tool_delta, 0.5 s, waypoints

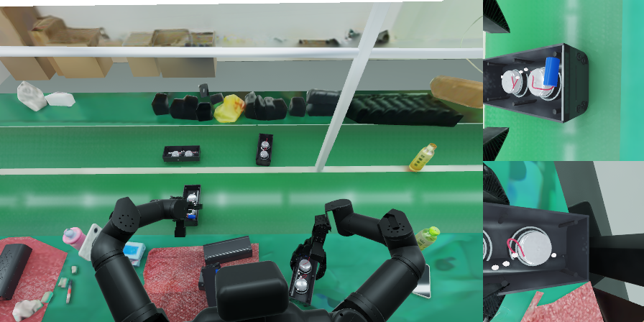R 248 1144 320, -20 82 -54, -94 -1 33, 92. L -275 1152 653, -1 85 53, -100 0 -1, 108. Camera 1244, -1 77 64, 100 1 0

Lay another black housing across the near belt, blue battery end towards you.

R506500489500500500459 L500500500500501500501
